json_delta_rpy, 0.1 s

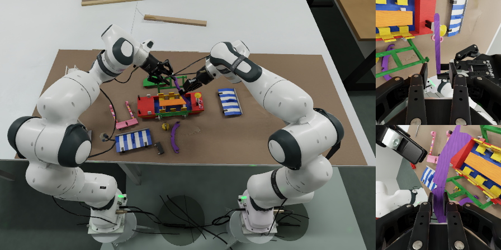R 445 6 239, -24 74 -63, 49 -47 -73, 19. L 486 63 274, -11 -67 -73, 23 -73 64, 36. Camera -189 -7 1126, 46 -1 -89, 0 -100 2

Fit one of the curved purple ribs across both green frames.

{"right": {"position": {"x": 0.4, "y": 0.2, "z": -0.2}, "grip": 0.00}}
